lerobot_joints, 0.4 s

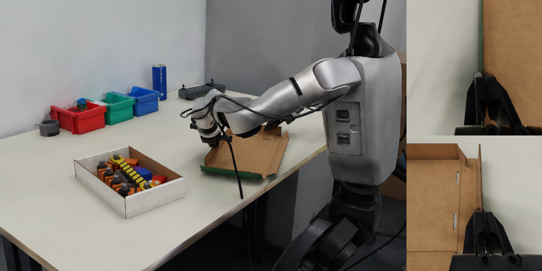R joints -17 -38 4 -26 45 67 -6, 315 -159 28, 68 25 -69, 36 -93 1, 2. L joints -58 48 -51 14 -34 36 -45, 345 78 31, 22 -60 -77, -93 -36 2, 2. Camera -319 966 478, 58 -73 -35, -78 -62 0
{"right_j1.pos": -16.6, "right_j2.pos": -38.2, "right_j3.pos": 4.3, "right_j4.pos": -25.5, "right_j5.pos": 44.8, "right_j6.pos": 67.0, "right_j7.pos": -6.1, "right_grip.pos": 3, "left_j1.pos": -57.5, "left_j2.pos": 48.0, "left_j3.pos": -51.0, "left_j4.pos": 13.7, "left_j5.pos": -33.5, "left_j6.pos": 35.6, "left_j7.pos": -44.8, "left_grip.pos": 3}

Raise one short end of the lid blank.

{"right_j1.pos": -17.9, "right_j2.pos": -34.9, "right_j3.pos": 16.3, "right_j4.pos": -34.5, "right_j5.pos": 35.8, "right_j6.pos": 72.2, "right_j7.pos": -22.3, "right_grip.pos": 0, "left_j1.pos": -57.5, "left_j2.pos": 48.0, "left_j3.pos": -51.0, "left_j4.pos": 13.7, "left_j5.pos": -33.5, "left_j6.pos": 35.6, "left_j7.pos": -44.8, "left_grip.pos": 0}
